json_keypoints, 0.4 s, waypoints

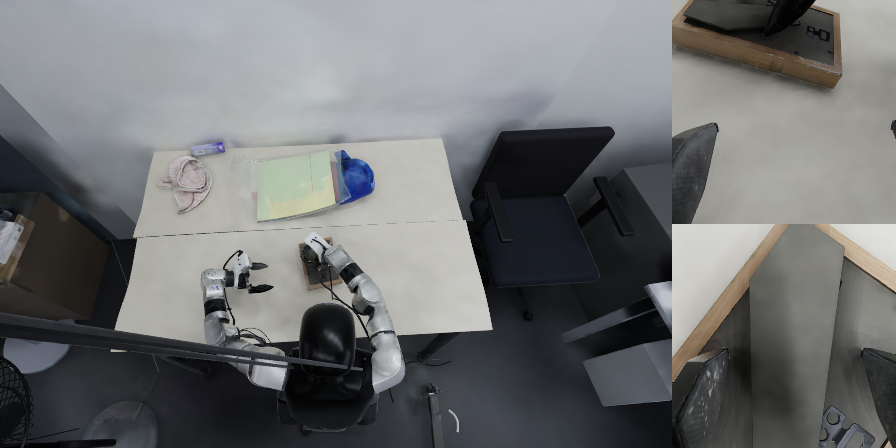R 392 54 41, 35 42 -84, 77 -64 0, 61. L 304 207 85, 22 -89 -39, -89 -35 29, 81. Camera -120 -19 1192, 49 1 -87, 2 -100 0
{"right": {"points": [350.0, 4.4, 141.5, 361.2, 80.5, 40.8, 423.5, 28.3, 41.1]}, "left": {"points": [276.8, 314.0, 132.1, 258.6, 189.1, 100.0, 348.5, 224.4, 70.6]}}

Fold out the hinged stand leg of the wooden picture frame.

{"right": {"points": [351.1, 3.8, 141.5, 363.5, 79.1, 40.8, 424.0, 27.8, 41.1]}, "left": {"points": [276.9, 313.9, 132.1, 258.6, 189.1, 100.1, 348.5, 224.3, 70.6]}}
